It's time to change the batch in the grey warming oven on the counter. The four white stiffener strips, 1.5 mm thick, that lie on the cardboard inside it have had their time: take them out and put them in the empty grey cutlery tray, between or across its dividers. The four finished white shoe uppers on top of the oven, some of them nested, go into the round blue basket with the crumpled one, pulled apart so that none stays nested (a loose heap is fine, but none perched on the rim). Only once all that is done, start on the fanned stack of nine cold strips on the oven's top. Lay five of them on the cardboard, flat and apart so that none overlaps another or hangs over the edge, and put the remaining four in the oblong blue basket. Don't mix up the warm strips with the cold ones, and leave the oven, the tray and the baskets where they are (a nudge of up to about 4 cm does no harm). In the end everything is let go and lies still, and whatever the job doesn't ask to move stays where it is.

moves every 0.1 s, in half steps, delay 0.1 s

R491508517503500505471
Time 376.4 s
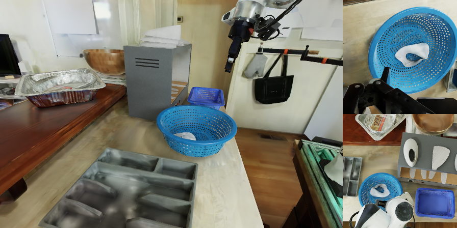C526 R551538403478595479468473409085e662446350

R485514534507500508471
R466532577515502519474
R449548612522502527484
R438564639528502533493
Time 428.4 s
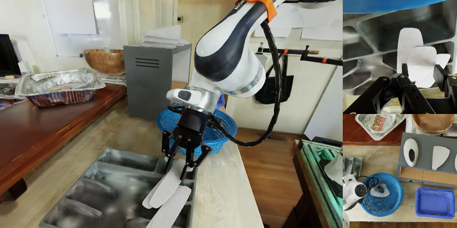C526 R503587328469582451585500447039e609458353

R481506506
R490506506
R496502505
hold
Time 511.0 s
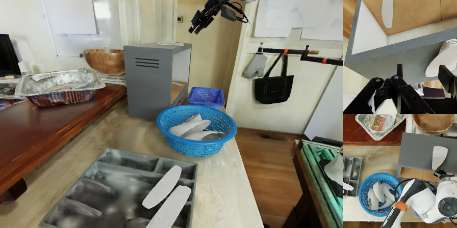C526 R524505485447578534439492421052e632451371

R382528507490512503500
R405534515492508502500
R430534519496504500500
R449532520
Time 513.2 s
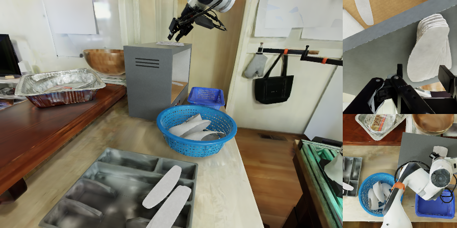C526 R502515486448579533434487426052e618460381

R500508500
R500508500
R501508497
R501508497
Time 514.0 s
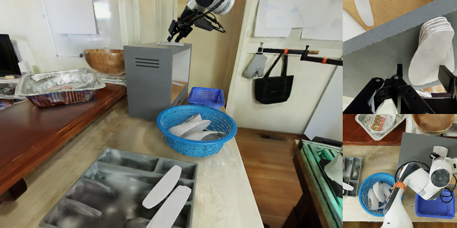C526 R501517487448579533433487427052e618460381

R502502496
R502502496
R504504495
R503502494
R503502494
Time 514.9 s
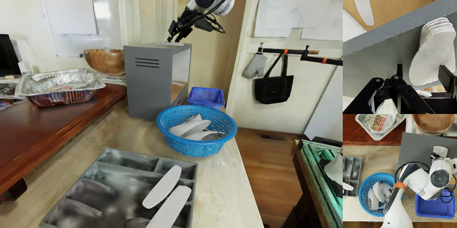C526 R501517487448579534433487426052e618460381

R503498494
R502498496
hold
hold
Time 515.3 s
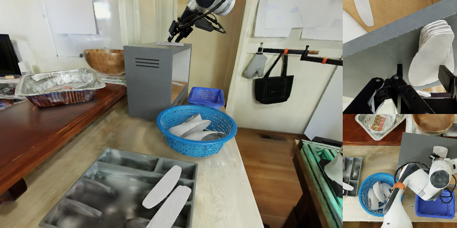C526 R502517487448579533434487426052e618460381

R500500500500500500484
R500500500500500500484
R500500500500500500487
hold
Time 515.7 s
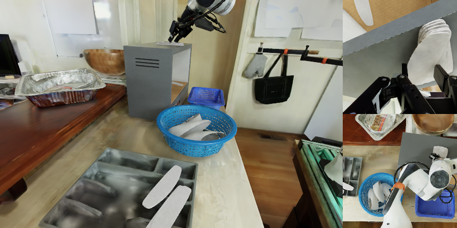C526 R502516486448578533434487426040e618460380

hold
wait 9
R505486497500500500489
R510468494
R537458484501500497490
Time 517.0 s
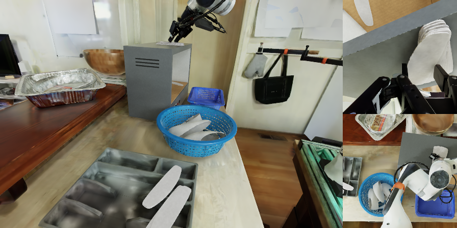C526 R502516486448578533434487426039e619459380

R563452473502500495490
R614458458503500489490
R655468444503500485490
R685486434504500479490
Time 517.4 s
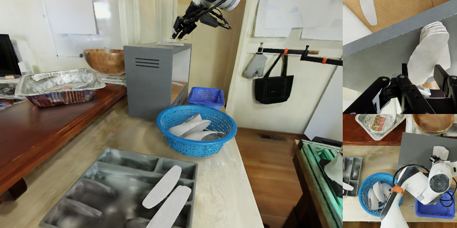C526 R509512484448578534434489426039e624456376

R697498425503500477490
R676544425503502480490
R650582428503502485490
R598628446503504489490
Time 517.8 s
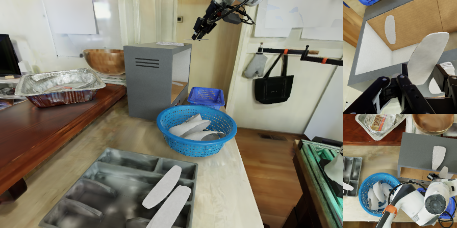C526 R533514477456583535433496426039e637448365

R555654464504504495490
R523668480503504498490
R504670491504504500490
R476660511504506502490
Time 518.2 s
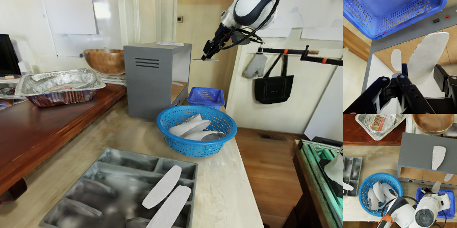C526 R544538470461585536431499428039e640447362

R456650527504506502490
R426620556509502508490
R404596578515496514490
R384566600517494518490
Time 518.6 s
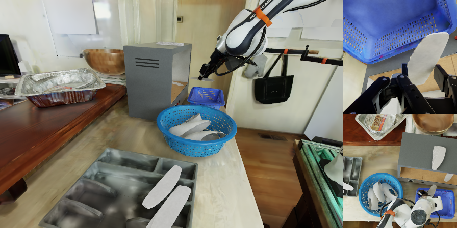C526 R541561470461584538430499429039e630452372

R375546617518494520490
R370534627516496521490
R367528631516496521490
R372526623515496519490
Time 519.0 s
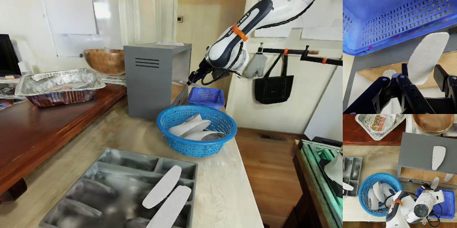C526 R527570481454578542433500426039e619462386

R379526615515496519490
R393524600512496516490
R406522590510498513490
R421518579508498509490
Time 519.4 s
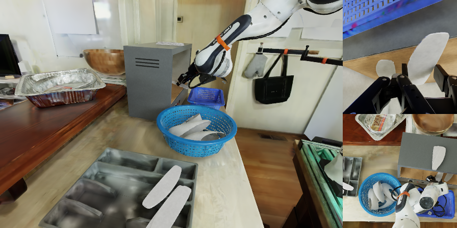C526 R514575493448573545434499425039e612474396

R429514570506498506490
R441508554505498504490
R453504538
R465500527
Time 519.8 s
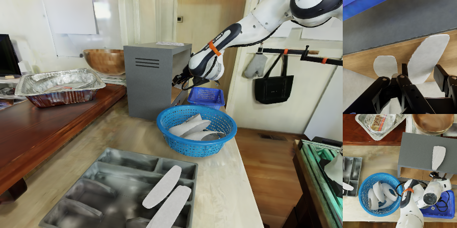C526 R507577500446570547434498425039e609482401

R473500522
R479500519
R482500517
R485500513
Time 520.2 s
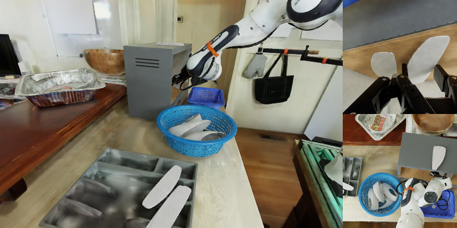C526 R505578502445570547434499425039e607485402

R487498510
R492498507
R497498502
hold
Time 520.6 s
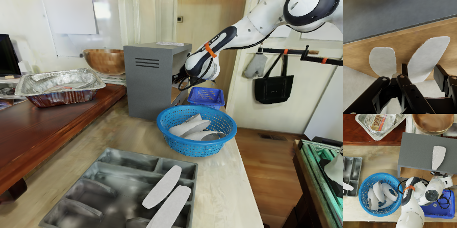C526 R503578504445570547435500424039e606486402

hold
R503498498
R503498498
R503498498
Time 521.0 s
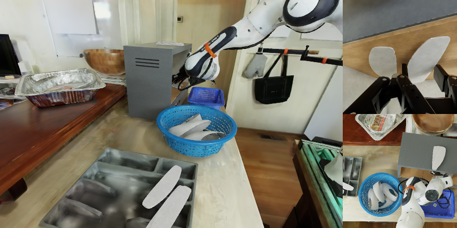C526 R503578504445569547435499424039e606487402

R502498496
R502498496
R503498498
R503498498
R503498498
R503498498
R502498496
R503498498
R503498498
R503498498
R503498498
R503498498
R503498498500500500514
R503500498500500500512
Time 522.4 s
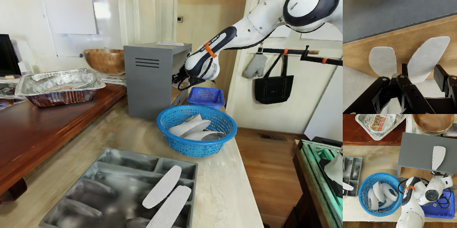C526 R503578504445569547434499425039e606487402

R503500498500500500512
hold
hold
hold
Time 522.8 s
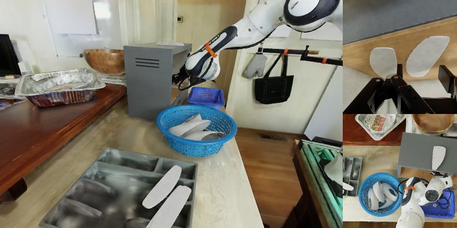C526 R504578503446570547434499425052e606486402

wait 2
R511490487
R526482474
R564458443503504501500
R595440416504508502500
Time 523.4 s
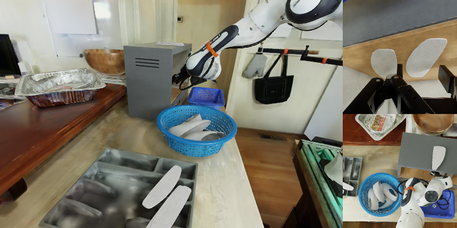C526 R506577502446570547434499425052e608483401

R619418393505512504500
R632404379503516505500
R622376391497514499500
R609354408491508496500
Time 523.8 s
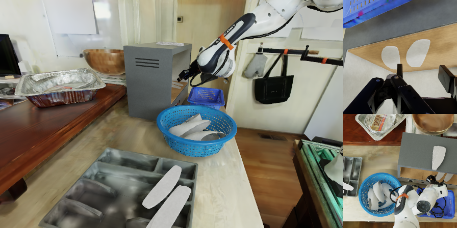C526 R519566491446567551431500428052e617469393

R582328437486504492500
R561314458481500490500
R544306473480498489500
R529306479478496490500
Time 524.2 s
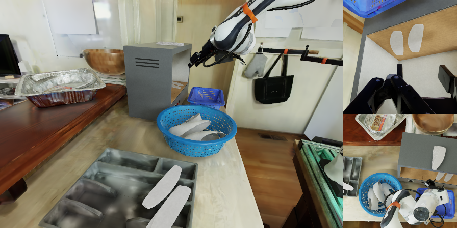C526 R531542482450572548430499429052e628453375

R503318489478496490500
R475324500478494490500
R417368515483488498500
R365408526487482505500
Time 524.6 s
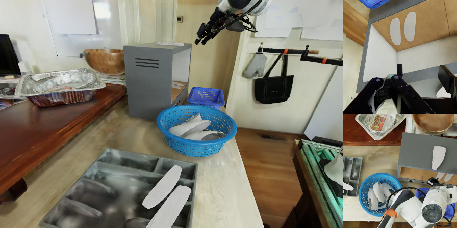C526 R535514479454580539432495427052e638448364

R338458535492480509500
R322494539493480511500
R337520542496482509500
R357528540496484509500
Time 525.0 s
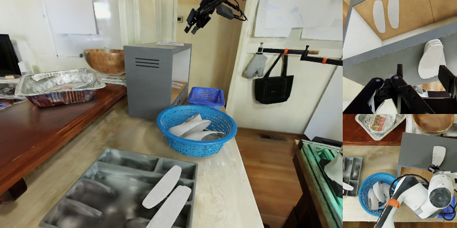C526 R519506480449580532436490424052e631451370

R386532535497486506500
R407530530498488505500
R429518522500490504500
R443508516500492504500
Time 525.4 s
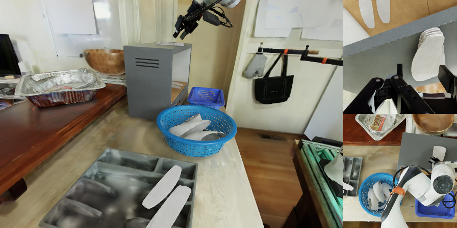C526 R507512483448580529439488422052e623456377

R453498511501492506500
R458492508501492506500
R462492506501492506500
R464492505501492506500
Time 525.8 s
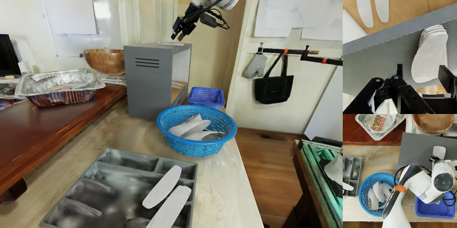C526 R505514484447580529439488422052e621458379

R464494505500492504500
R464494505500492504500
R469496506502494503500
R476496507
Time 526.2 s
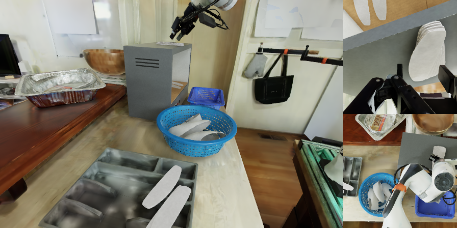C526 R503513484446579528440487421052e620458380

R487494505
R495494503
R501494502
R503496498
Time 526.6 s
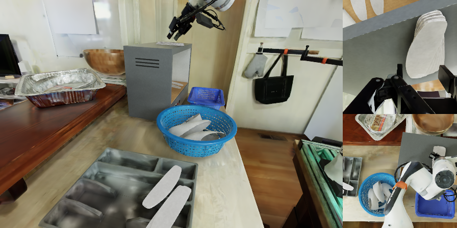C526 R500513485444578528442487420052e618460381

R505500497
R506502499
R506502499
R506502499
R506502499
R506502499
R505500497
R505500497
R505500497
R504500495
R504500495
R502500496
R502500496
R502498496
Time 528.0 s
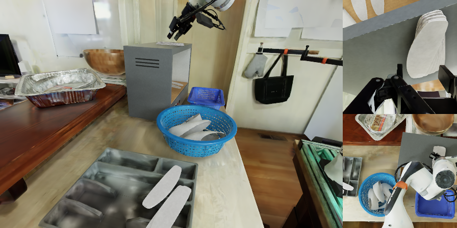C526 R500513485445579528442487420052e618460381

R501504497
R500510500
R499514503
R498514504
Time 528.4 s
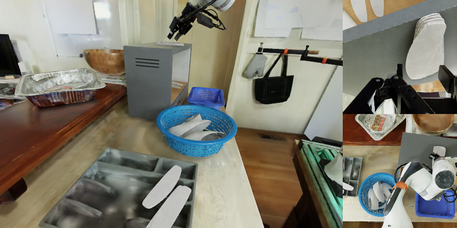C526 R501514485445579527442487420052e619460381

R496512505
R494510506
R494510506
R493510508
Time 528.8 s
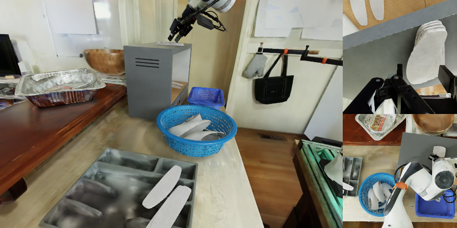C526 R501516484446580527442487420052e619460381

R493508508
R492506509
R492504509
R490502510
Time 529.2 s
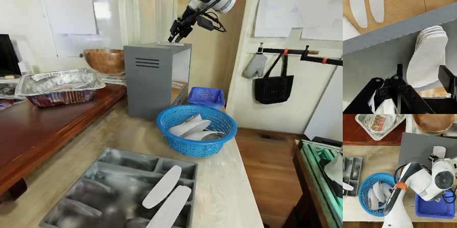C526 R502517484446580526442487420052e619460381

R490500510505500504500
R490500510505500504500
R490500510505500504500
R492500509
